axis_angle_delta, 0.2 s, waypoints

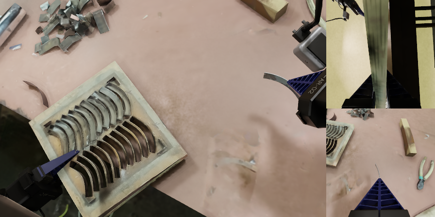R 459 -157 123, 23 67 -70, 95 -33 0, 2. L 207 184 30, 87 -49 -2, -1 2 -100, 20. Camera 203 -162 698, 22 31 -93, 41 -89 -20

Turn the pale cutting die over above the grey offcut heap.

right position: 0.0 0.0 0.0; rotation: 0.62 -0.77 0.12 0.1; gripper: 0.0
left position: -0.4 -1.1 -1.2; rotation: -0.92 -0.17 -0.34 1.5; gripper: 0.0
